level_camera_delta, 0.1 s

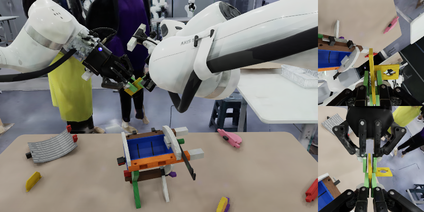R -51 243 665, -56 59 59, 40 -43 81, 6. L -81 265 691, 73 68 0, 41 -44 80, 16. Camera 567, -1 44 90, 100 2 0

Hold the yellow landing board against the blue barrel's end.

R500500500500500500494 L494495500500500500499
